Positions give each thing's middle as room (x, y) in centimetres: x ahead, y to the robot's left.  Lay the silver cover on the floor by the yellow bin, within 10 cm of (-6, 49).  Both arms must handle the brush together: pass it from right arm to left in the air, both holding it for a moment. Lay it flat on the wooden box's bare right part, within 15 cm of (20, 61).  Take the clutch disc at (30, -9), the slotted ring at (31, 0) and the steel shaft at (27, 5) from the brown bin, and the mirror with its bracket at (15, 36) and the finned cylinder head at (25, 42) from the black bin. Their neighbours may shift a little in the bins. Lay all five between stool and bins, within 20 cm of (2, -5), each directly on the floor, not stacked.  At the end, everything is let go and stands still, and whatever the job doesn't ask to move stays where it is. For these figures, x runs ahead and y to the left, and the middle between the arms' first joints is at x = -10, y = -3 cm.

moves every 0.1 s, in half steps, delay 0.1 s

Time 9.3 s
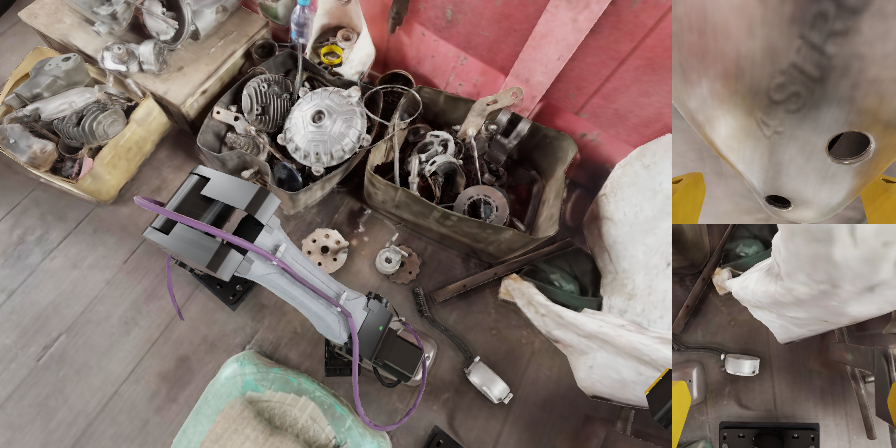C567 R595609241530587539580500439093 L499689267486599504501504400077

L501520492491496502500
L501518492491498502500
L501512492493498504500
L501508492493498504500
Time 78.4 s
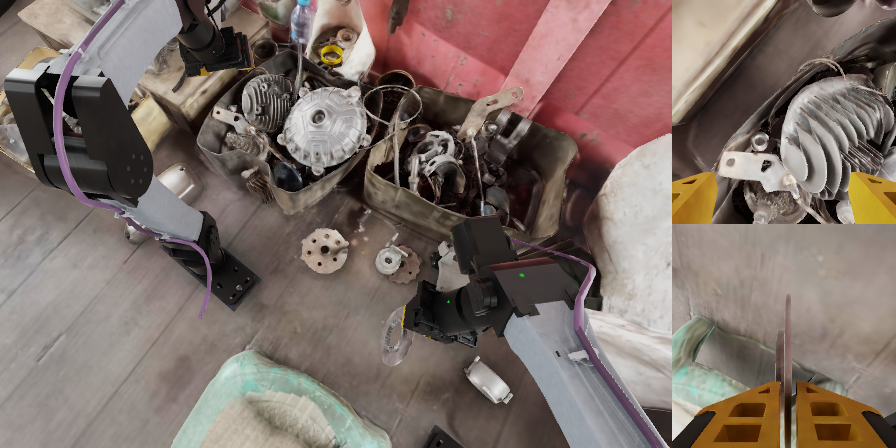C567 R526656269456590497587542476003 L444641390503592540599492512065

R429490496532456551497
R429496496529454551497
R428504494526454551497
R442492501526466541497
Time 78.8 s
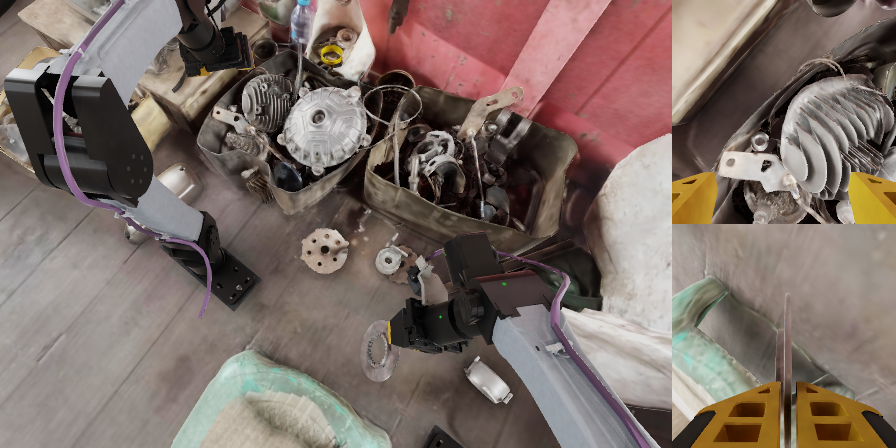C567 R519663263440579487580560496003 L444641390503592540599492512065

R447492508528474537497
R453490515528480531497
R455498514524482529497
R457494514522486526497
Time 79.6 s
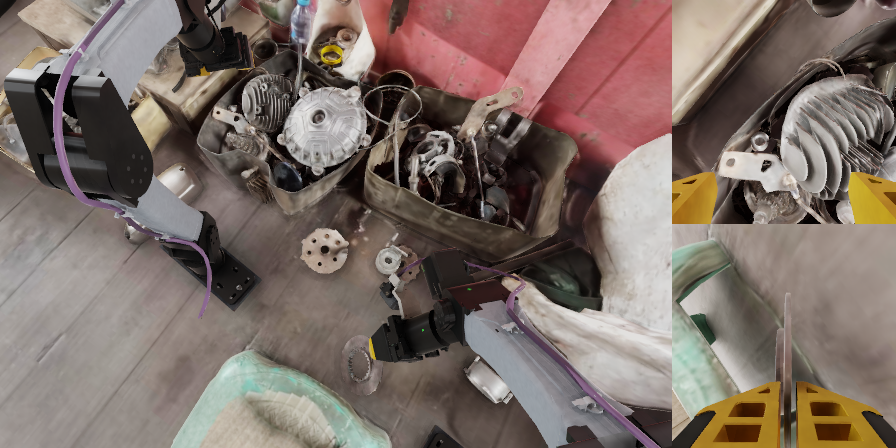C567 R513673260433571481571570508003 L444641390503592540599492512065

R472482523518498516497
R471482521517498517497
R472478523515498516497
R472476523515500516497
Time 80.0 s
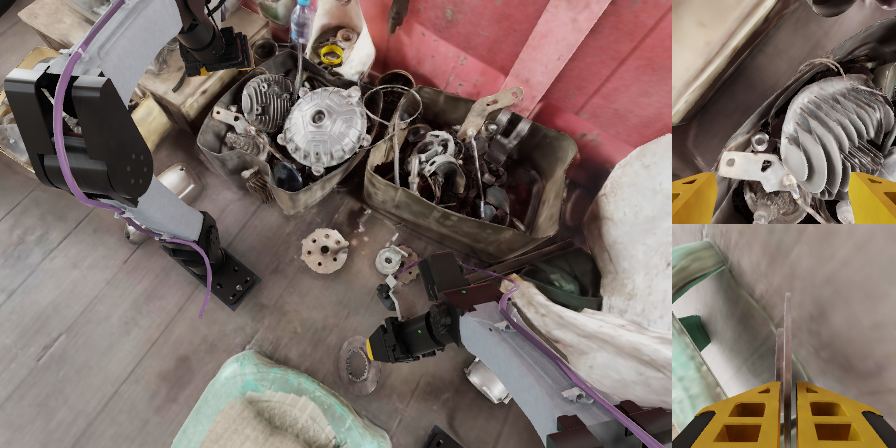C567 R512675260432571481571570510003 L444641390503592540599492512065

R474472522515500516497
R475470520514500517497
R475468523513500515497
R477466522513500515497
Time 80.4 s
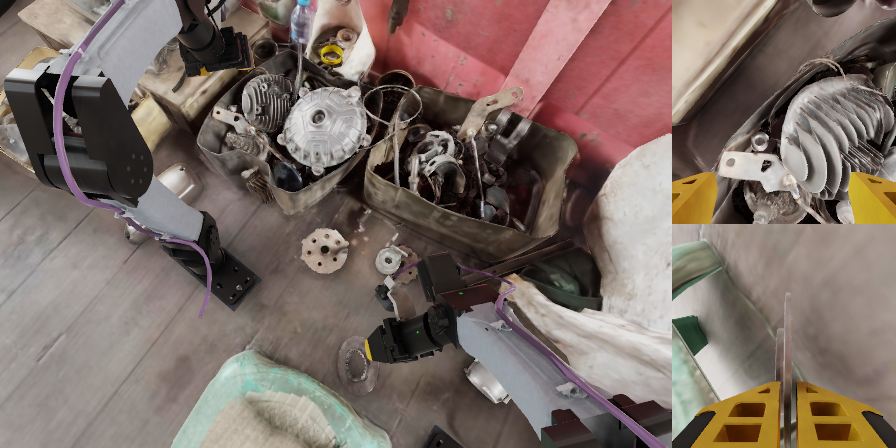C567 R512676260432571482571570511003 L444641390503592540599492512065

R477466522513500515497
R477464522513500515497
R477464522513500515497
R477464522513500515497
R477464522513500515497
R477464522513500515497
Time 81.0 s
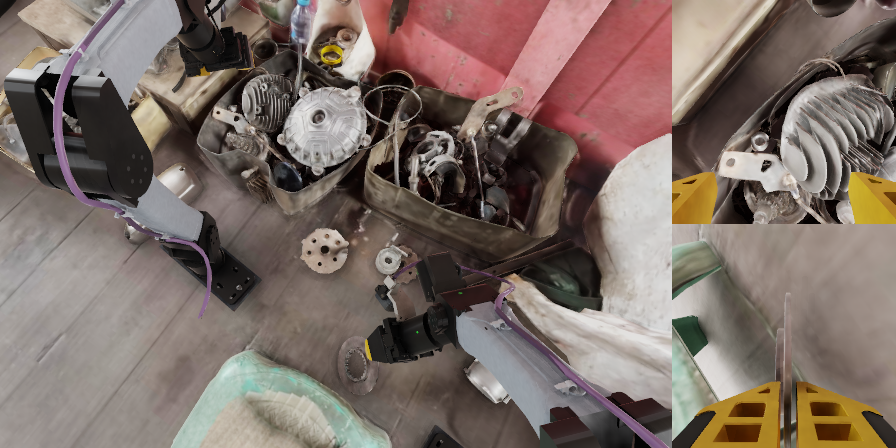C567 R512676260432571481570570511003 L444641390503592540599492512065

R479466522513500513497
R484470521513502510497
R488474520511502507497
R492474519512502505497
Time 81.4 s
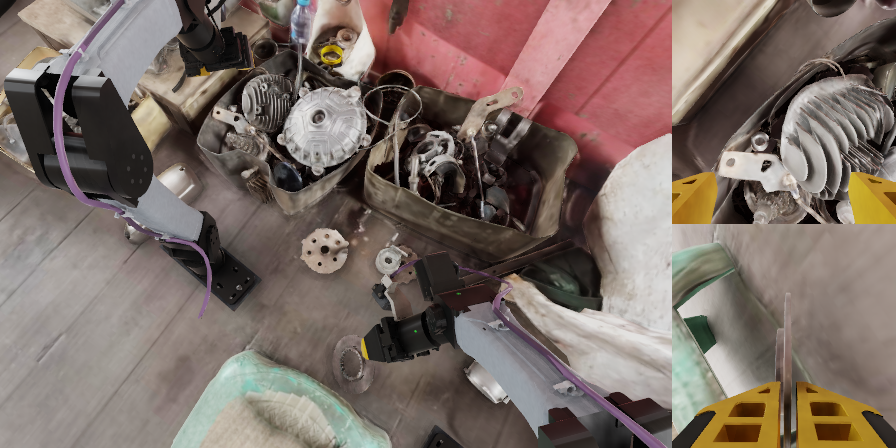C567 R510675260429568482567573512003 L444641390503592540599492512065

R493476516511502504497
R494476515511502504497
R494476515511500504497
R496478514510500502497
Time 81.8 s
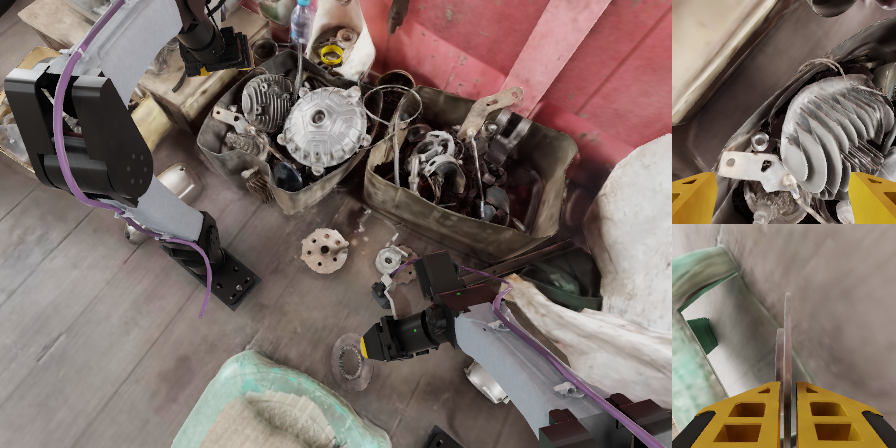C567 R510675261429568483567573512003 L444641390503592540599492512065

R496478514510500502497
R496478514508500504497
R496478514508500504497
R496478514508500504497
R496478514510500502497
R496478514510500502497
R497480513508500504497
R496482511507500502497
R496482511507500502497
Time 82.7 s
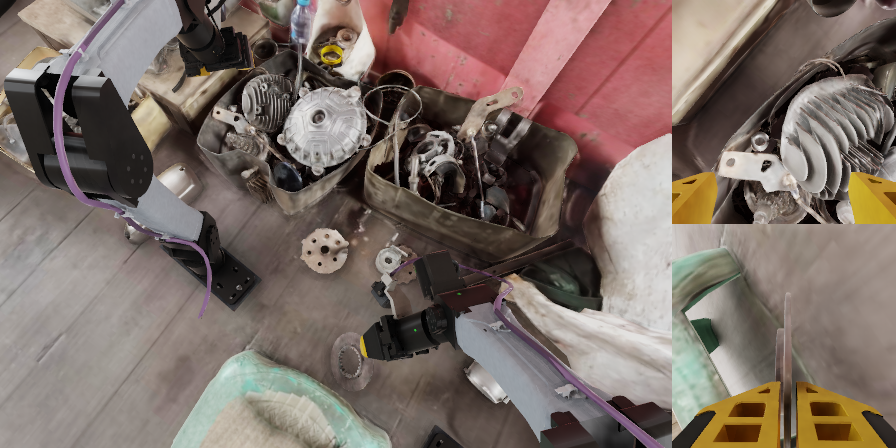C567 R509674261428568483567574512003 L444641390503592540599492512065

R496482511507500502497
R496484511507500502497
R498484510507500502497
R498484510507500502497
R498484510507500502497
R498484510507500502497
R498484510507500502497
R498484510507500502497
R498488507
R500494503
hold
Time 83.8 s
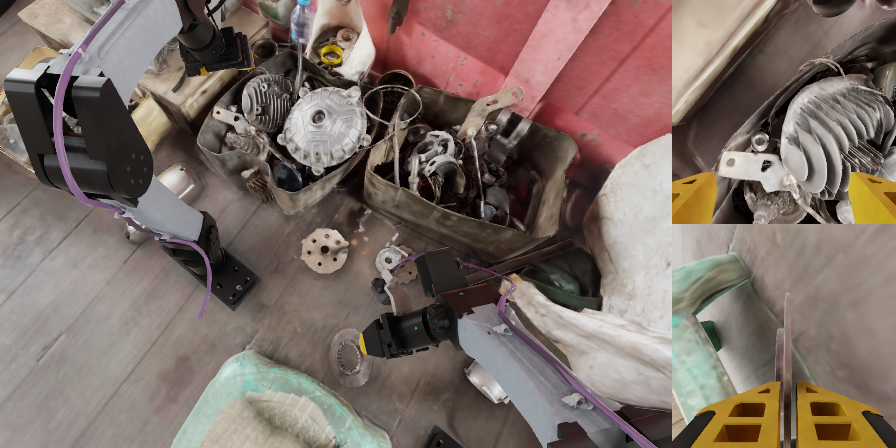C567 R509672262428567485566574515003 L444641390503592540599492512065

hold
R500514500
R499530498
R499540498
R501550494
R503556487493500498497
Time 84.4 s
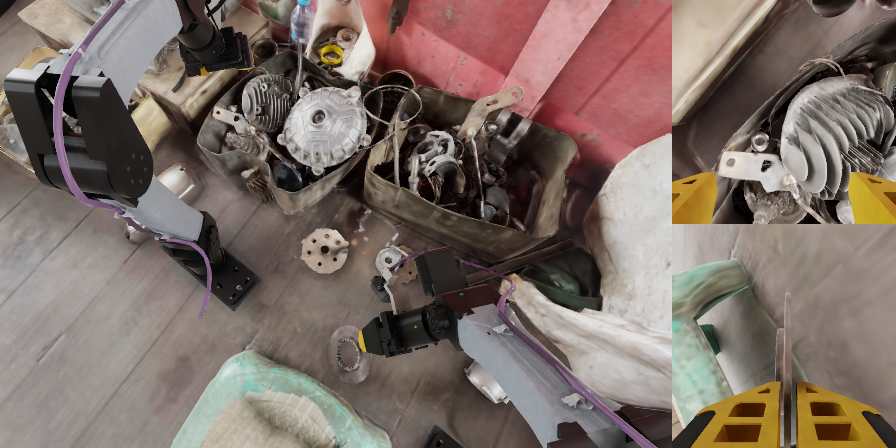C567 R509673264427567488565574517003 L444641390503592540599492512065

R503558485492500496497
R503546485493500498497
R501536486493500498497
R507536486493500498514
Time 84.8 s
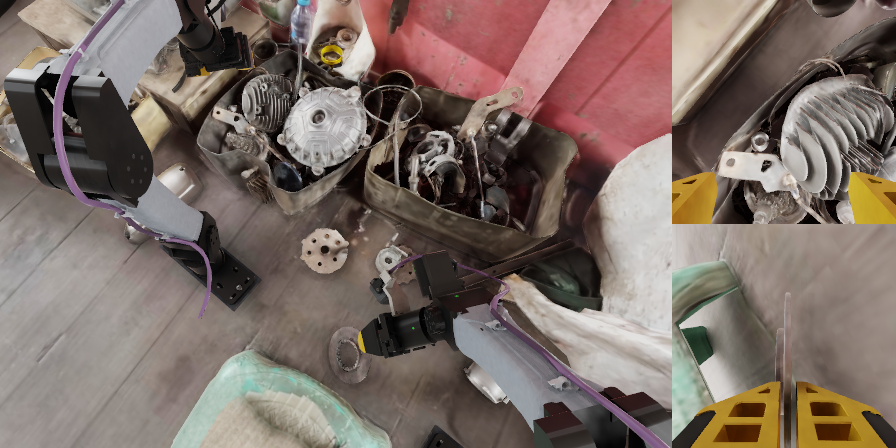C567 R508677264427567488565574517003 L444641390503592540599492512065

R513540484492500496506
R516546482490500498507
R520550481492500496500
R523552481492500496509
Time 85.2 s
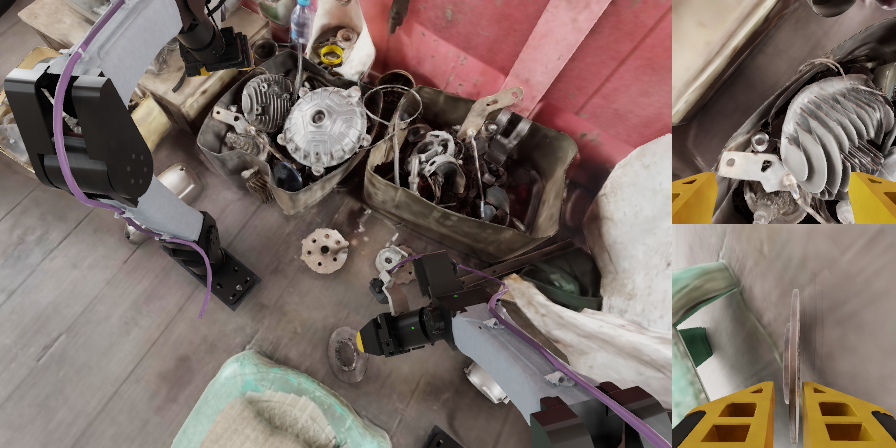C567 R509678264426567487565574517011 L444641390503592540599492512065

R523550481493500495507
R523550481493500495510
R523548481493498495506
R526550481493498495509
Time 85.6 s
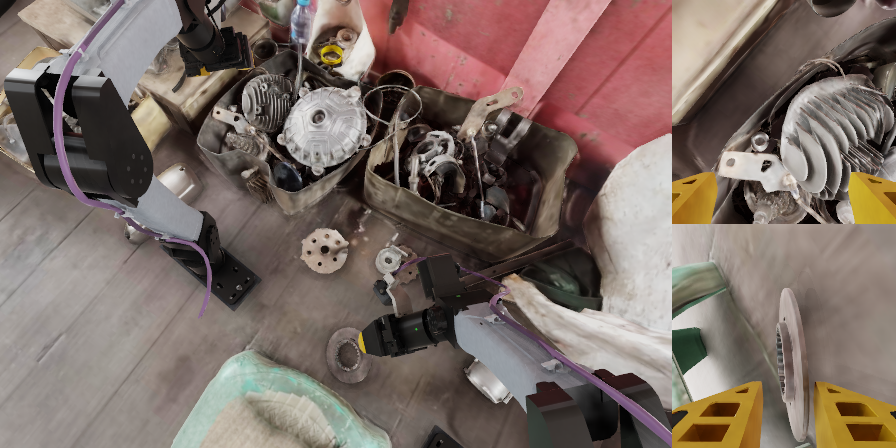C567 R511681264426567488565575517024 L444641390503592540599492512065

R529548482493498495506
R536544484493498495505
R539540484493498495500
R543536483492498496500
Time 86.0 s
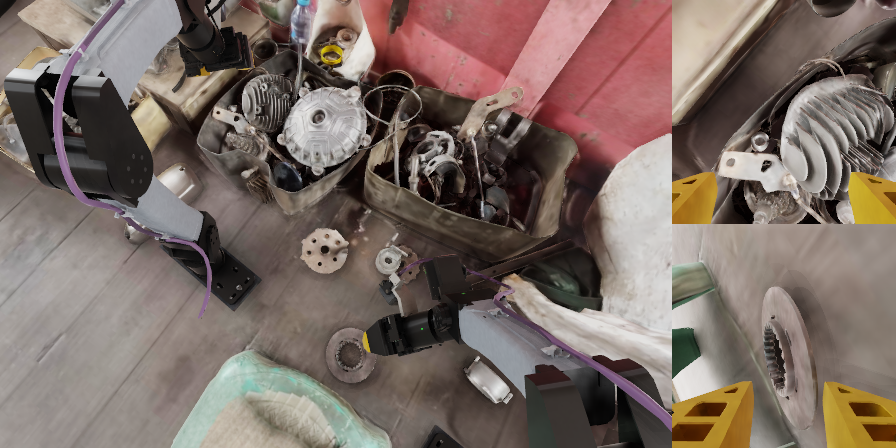C567 R514683265426566489564574518031 L444641390503592540599492512065

R543532480491498495500
R543522480488496495500
R543512480488496495500
R538494480486496493500
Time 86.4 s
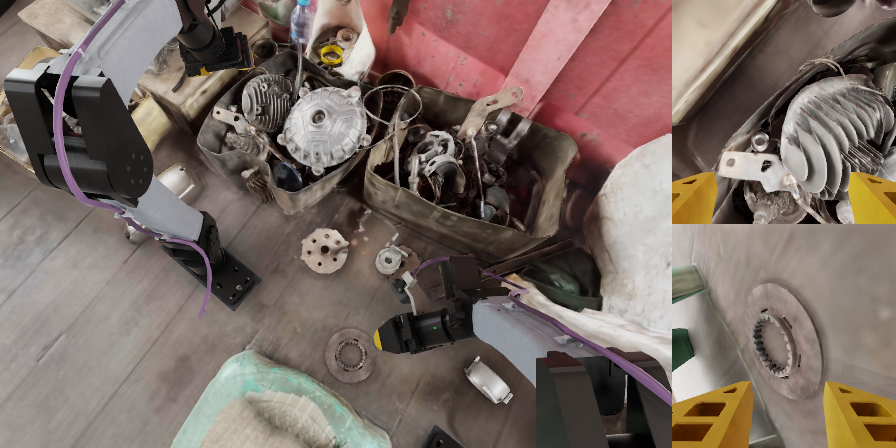C567 R519684267426566491564575518031 L444641390503592540599492512065

R532480473485496494500
R527468470484494493500
R528456472486494493500
R522468474489496493500
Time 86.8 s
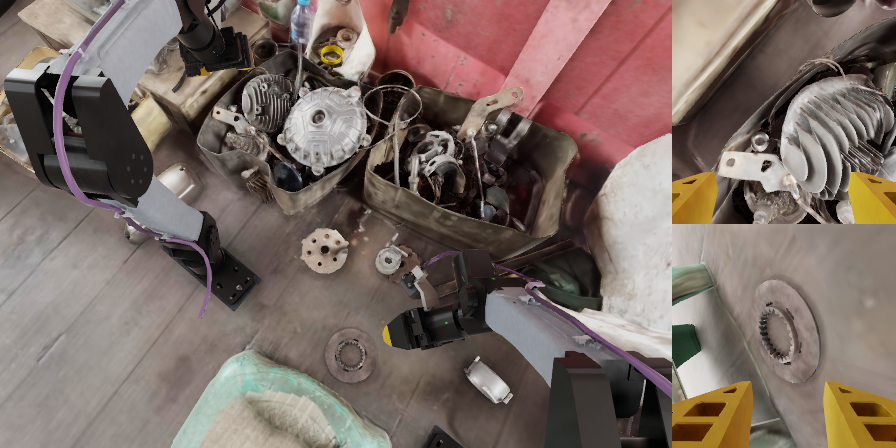C567 R522678268425565490563575518031 L444641390503592540599492512065

R520488471488496492500
R515506467485496491500
R513512471485498491500
R514512476488498492500
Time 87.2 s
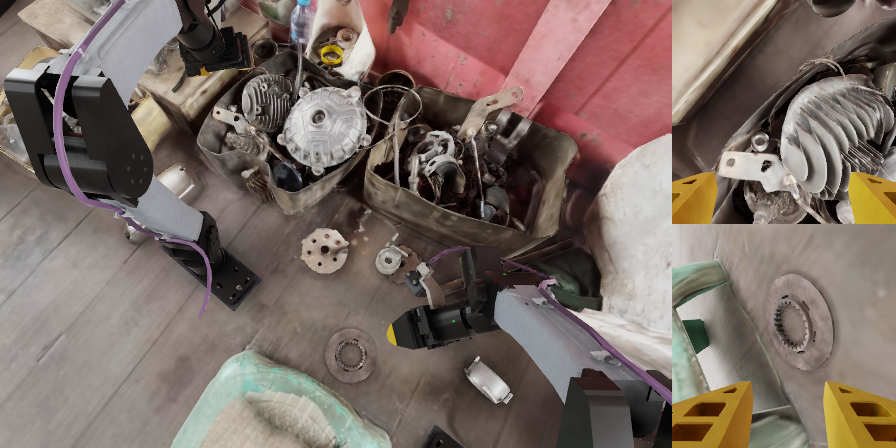C567 R523675267425565489563576518031 L444641390503592540599492512065

R513512479490498490500
R513512479490498490500
R513512479490498490500
R513512479490498490500
R513512479490498490500
R513512481491498492500
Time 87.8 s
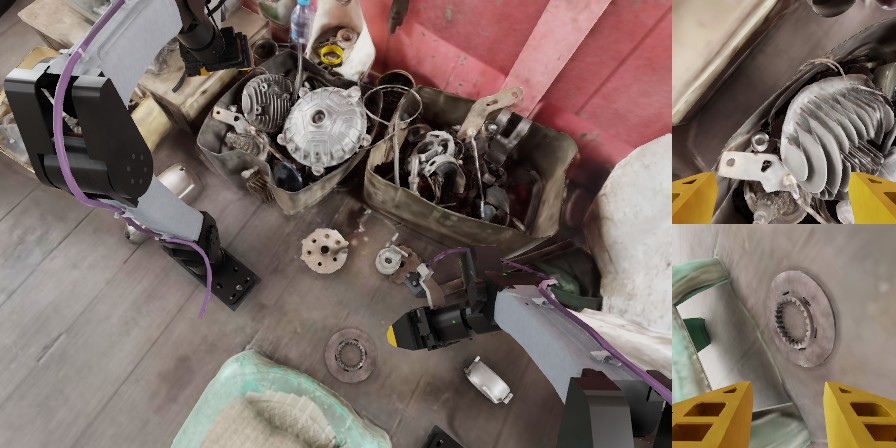C567 R523675266426566488564575516031 L444641390503592540599492512065

R511512485493498495500
R507510489496498495500
R505508491
R504508492
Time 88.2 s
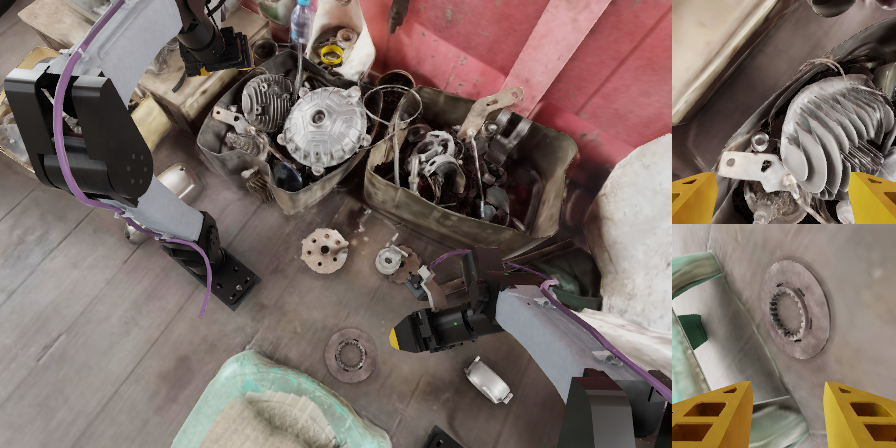C567 R524675265427567487565575516031 L444641390503592540599492512065

R504508492
R502508493
R502508493
R502508493
R502508493
R502508493
R502506493
R502506493
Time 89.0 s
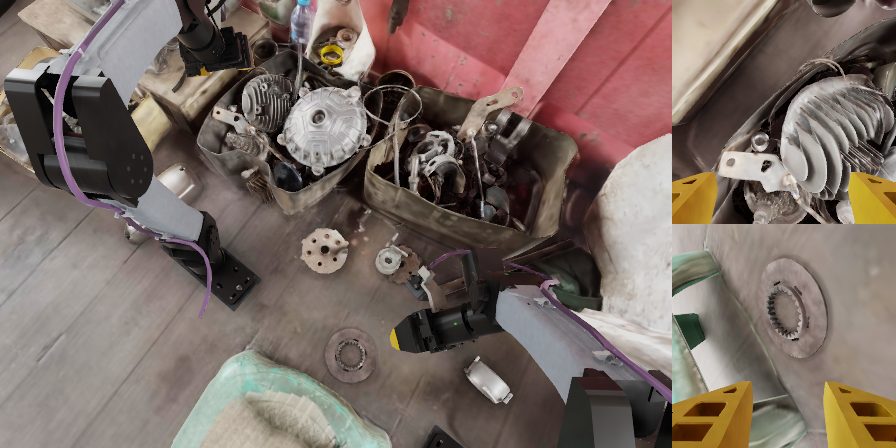C567 R525675265427567486566574516031 L444641390503592540599492512065

R501506494
R501504494
R499504493
R501504494
R501504494
R501504494
R501504494
R501504494
R501504494
R501504494
R499504496 L503500500499498498500
R499504496 L510500500496492498500
R499504496 L520500499492484496500
R499504496 L530500499486474493500
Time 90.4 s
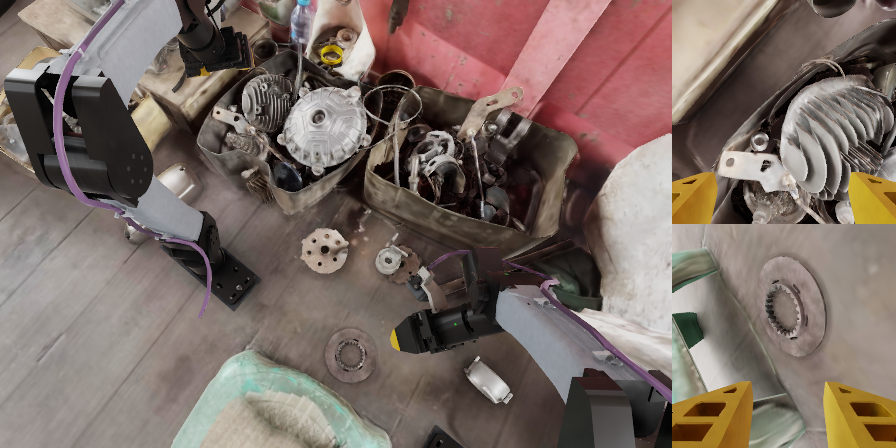C567 R525676265428568486566574516031 L444641390503592540599491514065

R499504496 L540500498481466492500
R499504496 L545504492476458493500
L546508483473452496500
L543508477473448499500
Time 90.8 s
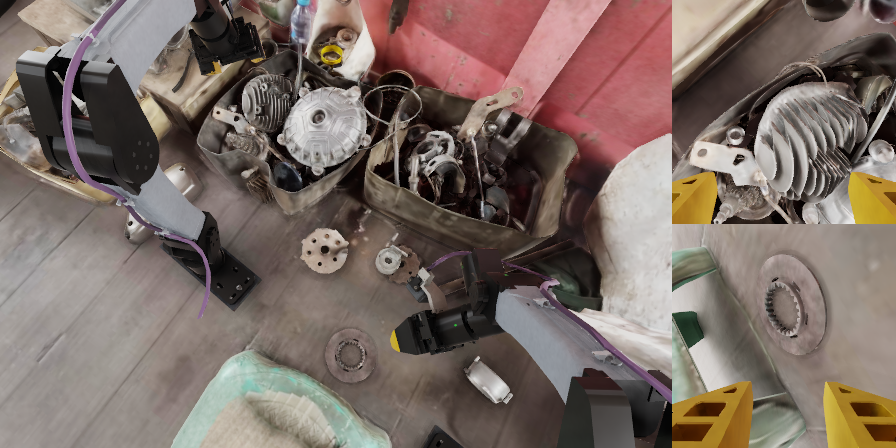C567 R525676264428568485566574516031 L452640392502594535594487530065

L540508473474446500500
L534508472475448505500
L527508470477452506500
L518508472481460508500
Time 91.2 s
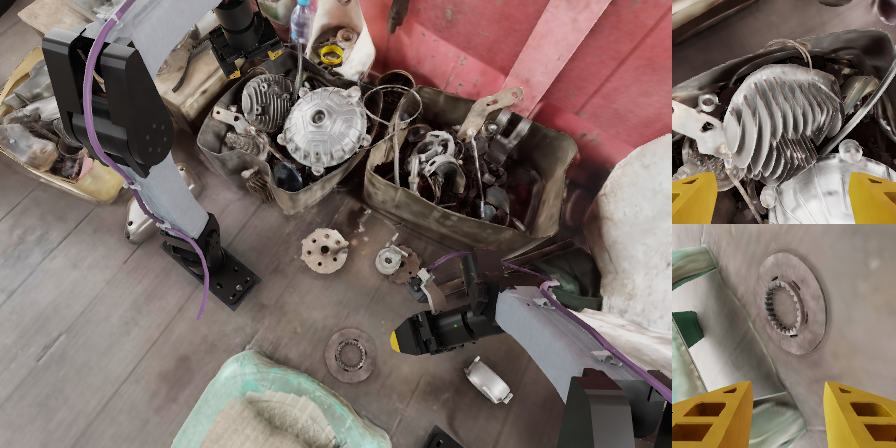C567 R525676264428567485566574516031 L460640392497596527585488551065

L508508472484470508500
L498508476486480509500
L495508481489488509500
L496508485489492509500
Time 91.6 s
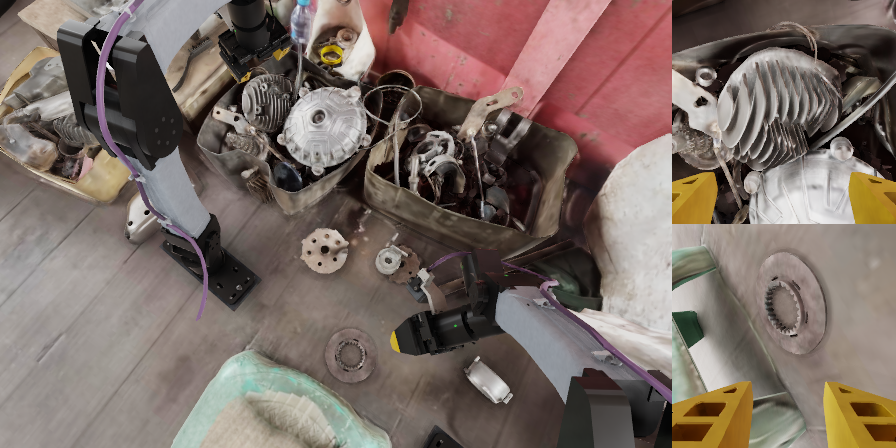C567 R525676264428567485566574516031 L461640390494597523578490561065

L497508487492496509500
L497508487492498509500
L497508487491500508500
L500508487491500508500
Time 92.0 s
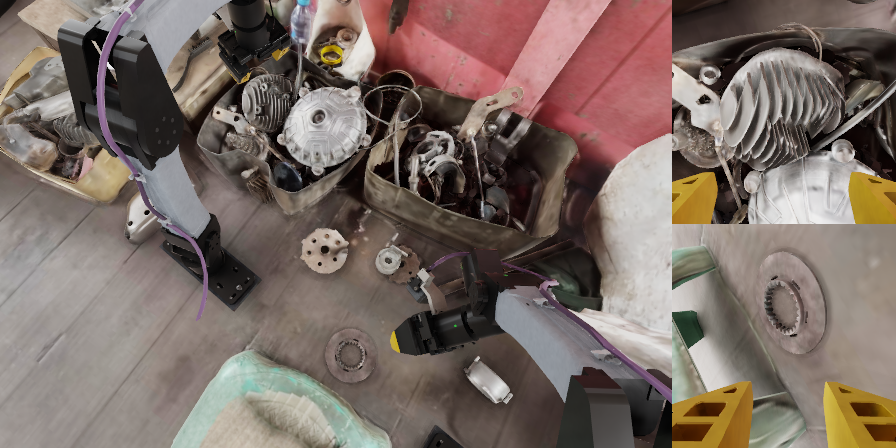C567 R525676264428567485566574515031 L461640390493597523577490563065

L500508487491500508500
L500508487491500508500
L499508486491500508500
L500508487491500508500
L498506488492500506500
L498504491494500508500
L498504491495500507500
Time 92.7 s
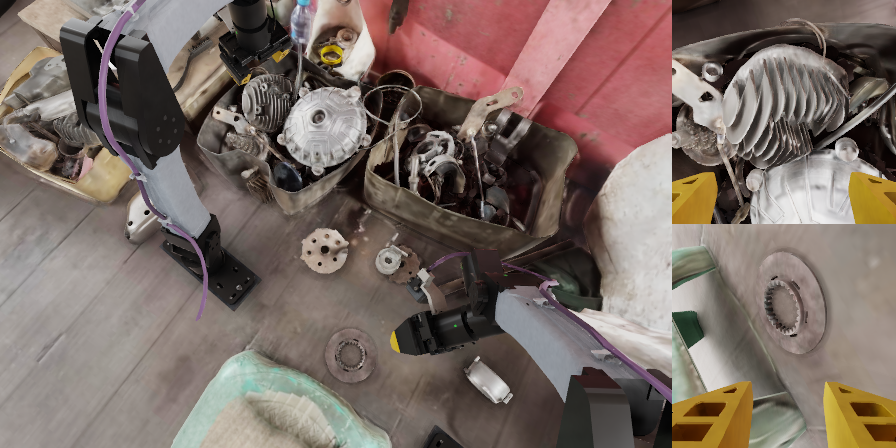C567 R525676264428567485566574515031 L461640389492597522578492563065

L498504491495500507500
L498504491494500505500
L498504491494500505500
L498504491494500505500
L499504493494500505500
L499504493494500505500
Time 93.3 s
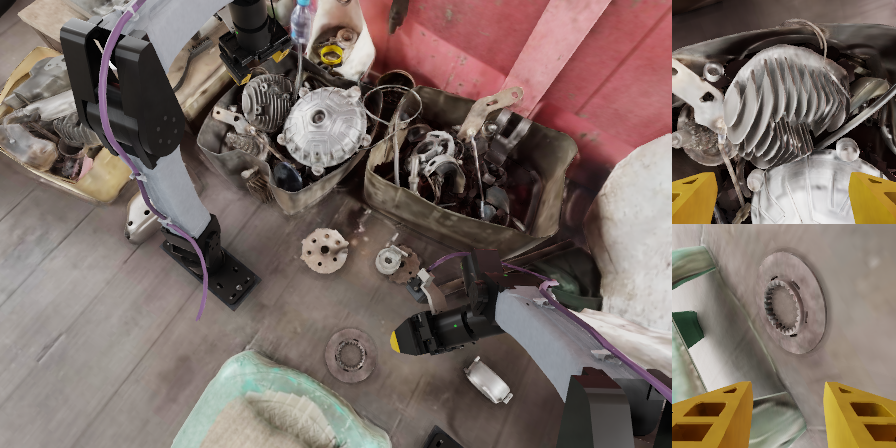C567 R525676264428567485566574515031 L461640389492597522578493563065

L498504494495500504500
L498502494
L498502494
L498502494
L498512494494500505511
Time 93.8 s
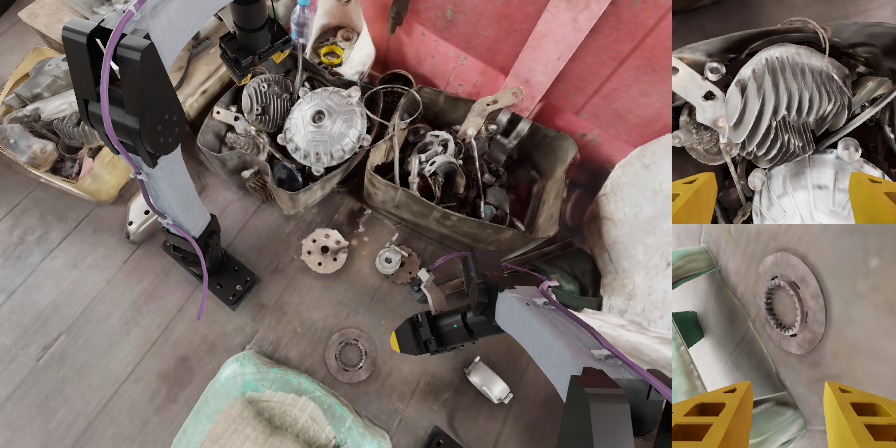C567 R525676264428567485566574515031 L461641389492597521578493563065

L495520494489500506511
L495526494488500507506
L495522494489500506500
L494520492491500505507
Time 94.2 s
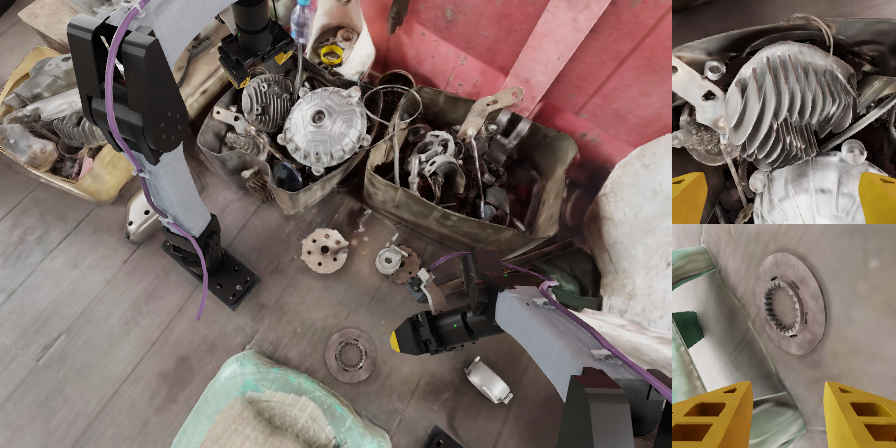C567 R525676264428567485566574515031 L461643389490598518578496563075

L494520492491500505507
L492520491489500506500
L492524491489500506500
L492524491489500506500
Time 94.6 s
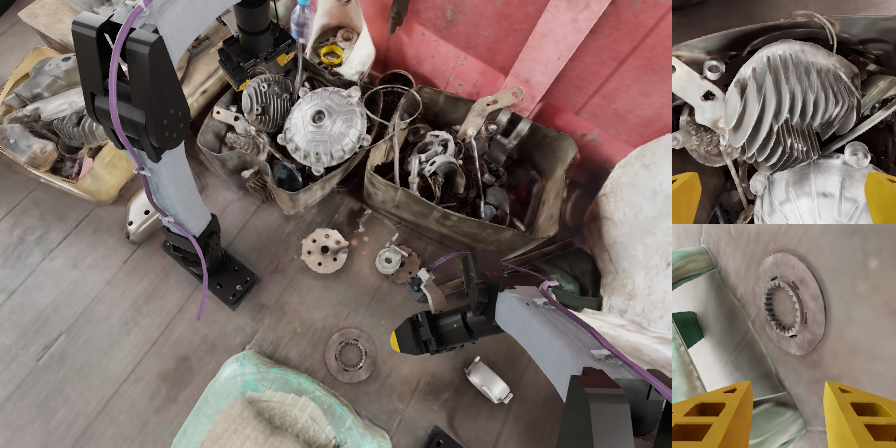C567 R525676264428567485566574515031 L461644389490598517578497563082

L491520489489500506505
L491520489489500506505
L491518489491500505500
L491516489492500506500
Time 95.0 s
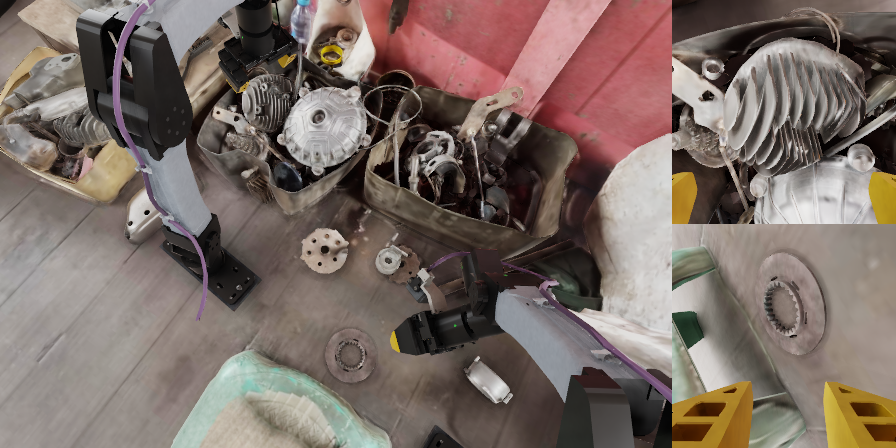C567 R525676264428567485566574515031 L461645389489598516578499563086

L491514489492500506500
L491514489494500505500
L491514489493500504500
L491514489493500504500
L491514489493500504500
L493514488491500505500
L493514488493500504500
L493514488493502504500
L493512488494500505500
L494512489494502505500
L494512489494500505500
L492512491494500505500
L492512491494500505500
L492512491494500505500
L492512491494500505500
L492512491493500504500
L492510491493500504500
L492508491494500502500
L495506491
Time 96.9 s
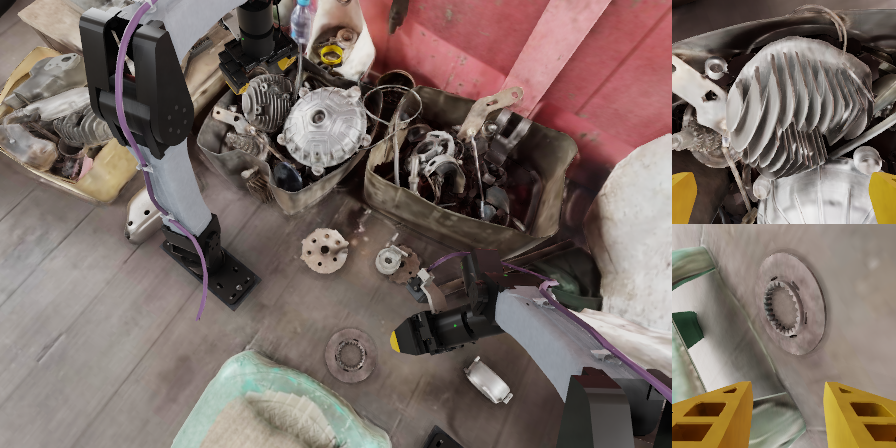C567 R525676264428567485566574515031 L461646389488598514578500563086

L496504493
L496504493
L498502494
L498502494
L498502494
L496502495
L496502495
L496502495
L498502494
L498502494
L498502494
L496502495
L495522494493502504500
L494540492487504506500
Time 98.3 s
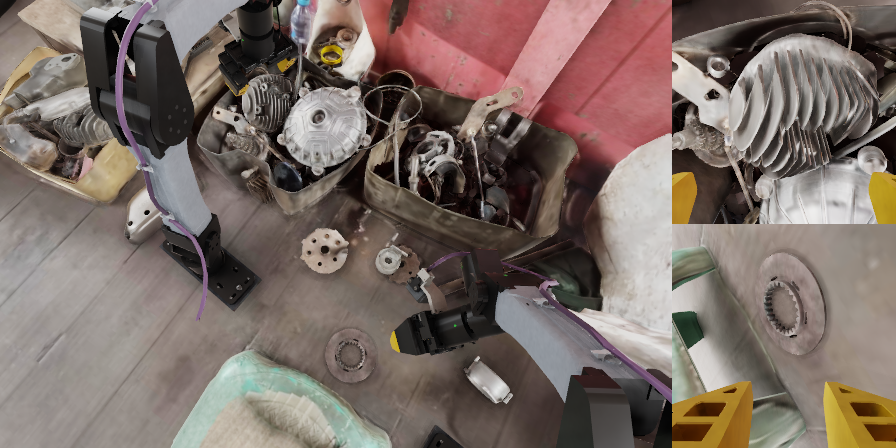C567 R525676264428567485566574515031 L460647388488598513578502563086

L495538494488504505500
L496542498487504506500
L496536501489504506500
L495534504491504505500
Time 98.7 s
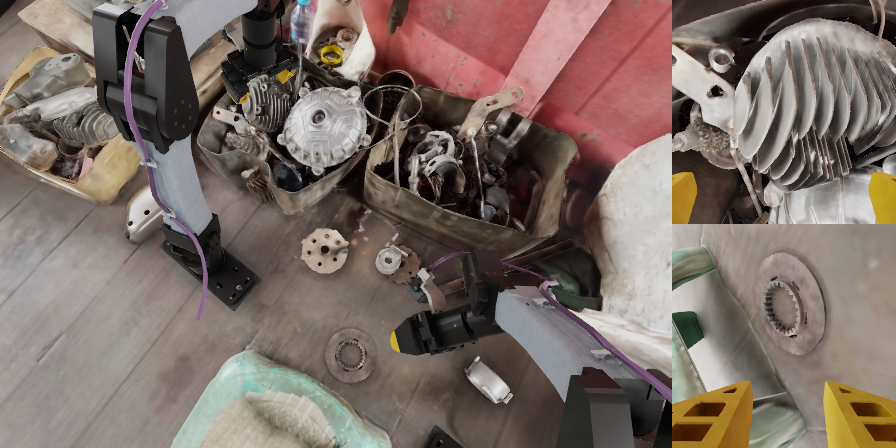C567 R525676264428567485566574515031 L460653387485599506578508562086

L495524504493504504500
L493518501496504501500
L490514500496502501500
L486516499
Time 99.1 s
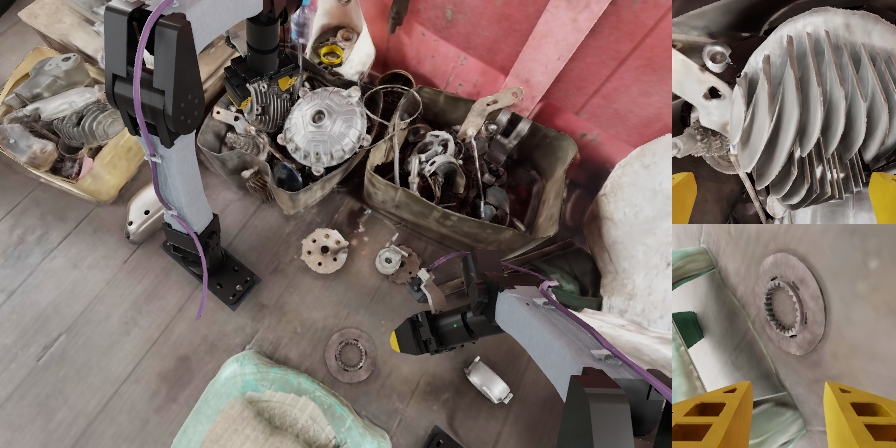C567 R525676264428567485566574515031 L459657386483598501578513561086

L488512502
L488514502498502501500
L491512505498502501500
L488516505
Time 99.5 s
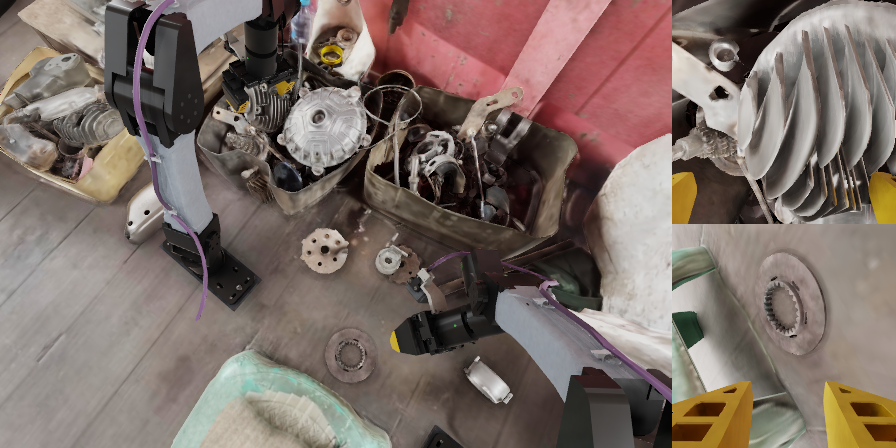C567 R525676264428567485566574515031 L458658385482598499578515561086

L488514505
L489512506
L490512503
L490510503
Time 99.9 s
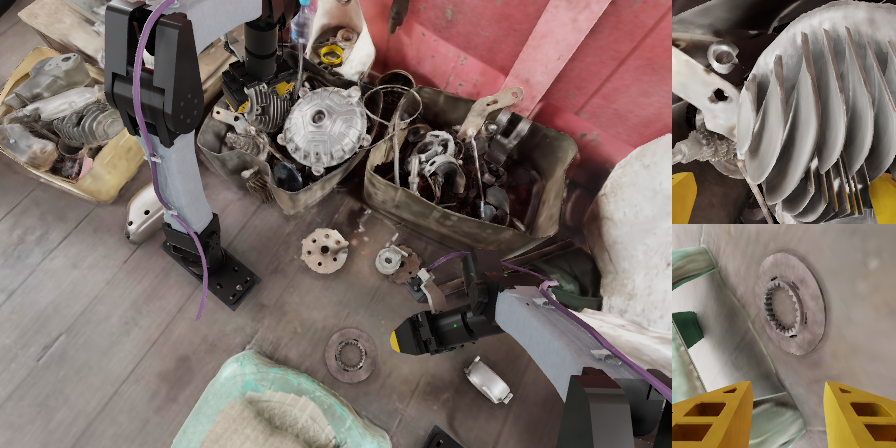C567 R525676264428567485566574515031 L458659385482598499579515560086

L490512503
L491510502
L491510502
L491510502
L491510502
L491510502
L493510501
L494508499
L494506499
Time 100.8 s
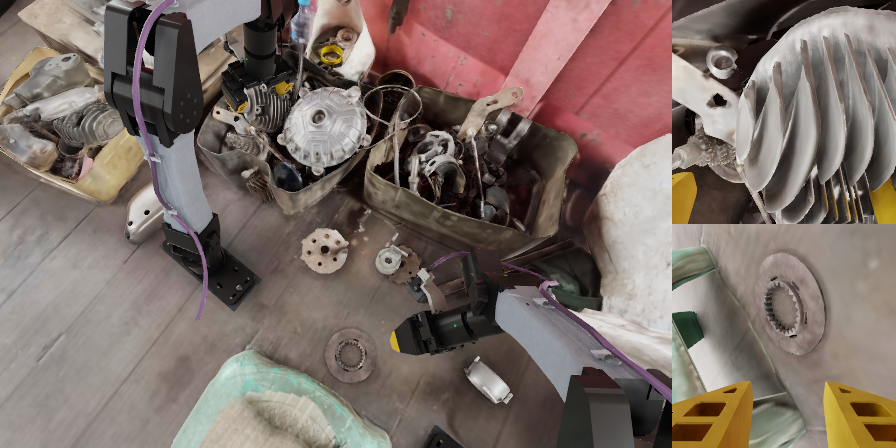C567 R525676264428567485566574515031 L458659386482598500579515560086

L494506499
L494506499
L496506498
L494506499
L496506498
L496506498
L496506498
L496506498
L496506498496498501460
L496506498496498501460
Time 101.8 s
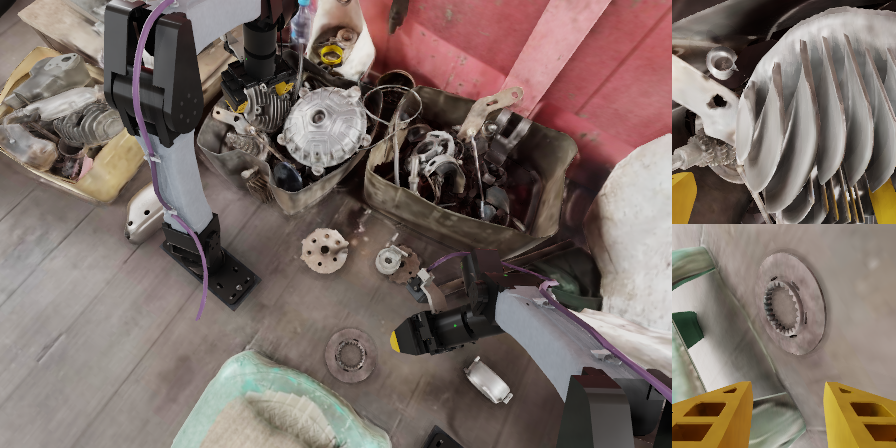C567 R525676264428567485566574515031 L459660387484599501580512559069

L488504492494498505460
L483502486492498509460
L483504486492498509460
L483504486492498509460
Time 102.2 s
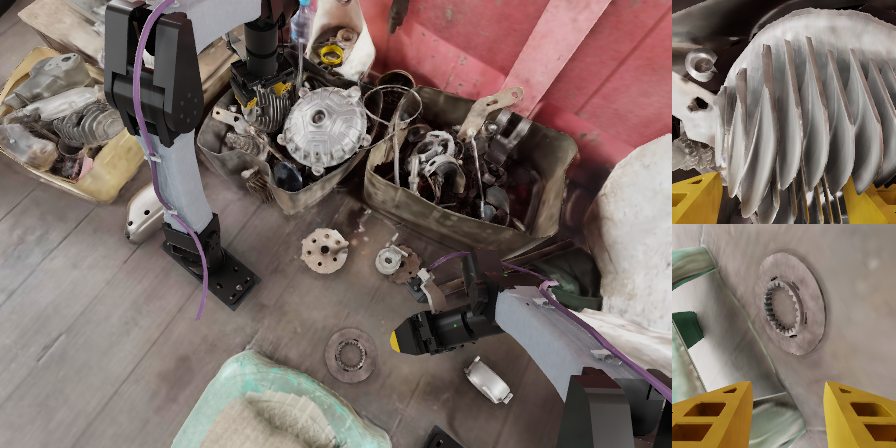C567 R525676264428567485566574515031 L459660387485599502580511560059

L481504487492498509490
L483504486492498509490
L483502486492498509490
L481504487492498509490
L483504486492498509490
L483504486492498509490
L481504487492498509490
L481504487492498509490
L481504487492498509490
L483502486492498509490
L483502486492498509490
L481504487492498509490
L481504487492498509490
R513472503 L488492492492498509490
R527446504 L493482495492498509490
R527444504 L495480497492498509490
R532424505 L495456497494498508490
R535410495 L496430495496498508490
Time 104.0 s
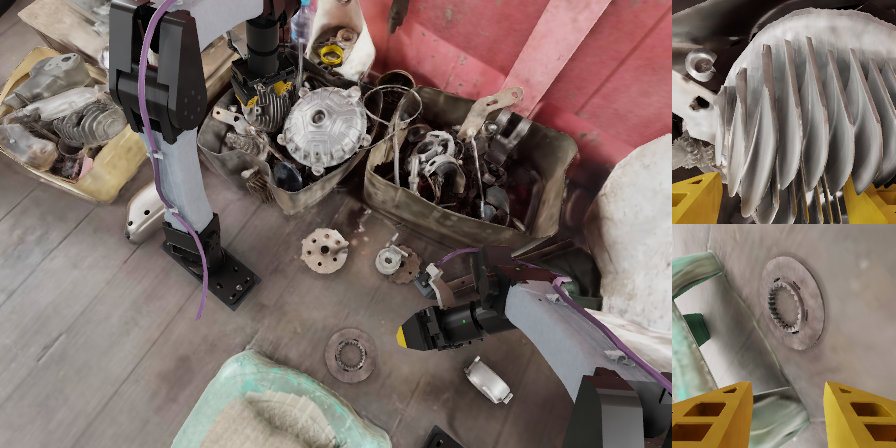C567 R528672266427567486565575512031 L459659388484599499580513559059

R548396492505500493500 L495404494498498507490
R555392486505504488500 L494378492
R563402469506510479506 L486374467508510501490
R568410463507514474506 L475386438508520501490
